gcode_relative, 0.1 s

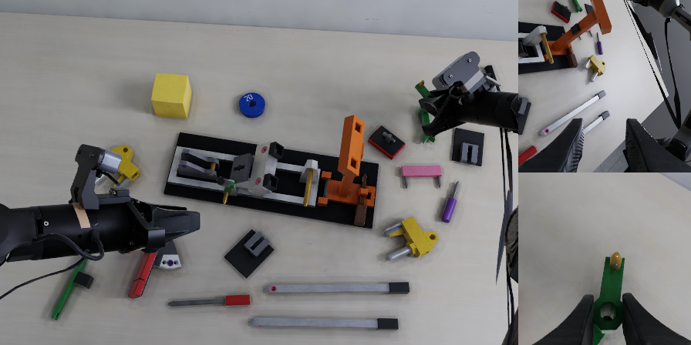R 573 -272 51, 48 51 -71, 72 -69 0, 20. L 218 104 296, 34 -80 -49, -37 -59 72, 31. Camera -1 -14 951, 40 4 -91, 10 -99 0

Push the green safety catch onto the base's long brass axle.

T1 G91 G1 X-12.5 Y2.7 Z9.0 A-2.3 B0.0 C1.5 S0.0
T2 G91 G1 X0.0 Y0.0 Z0.0 A0.0 B0.0 C0.0 S31.9
